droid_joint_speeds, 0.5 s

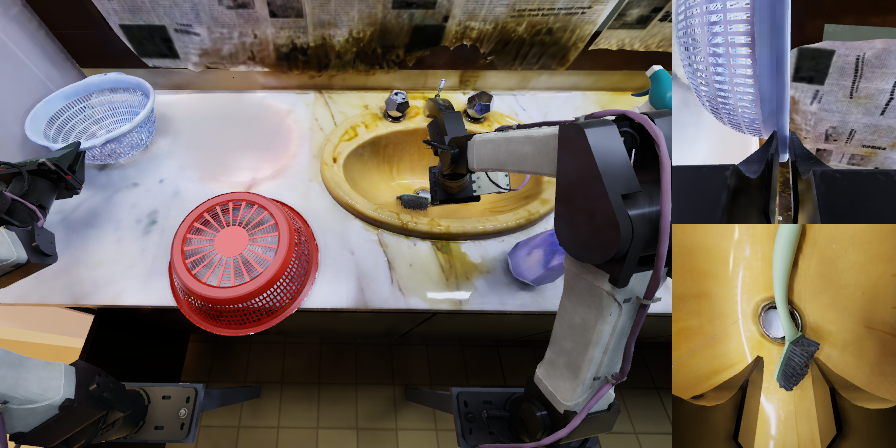R joints 11 128 79 -26 24 99, 460 -260 -51, 32 -36 -88, -94 -3 -33, 39. L joints 35 107 37 62 23 -87, 430 487 125, 97 20 -13, 13 3 99, 8. Camera 51 -16 558, 46 1 -89, 1 -100 0

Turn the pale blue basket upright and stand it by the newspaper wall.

[0.00, 0.00, 0.00, 0.00, 0.00, 0.00, 0.55, 0.00, 0.19, -0.02, 0.21, 0.00, 0.01, 1.00]
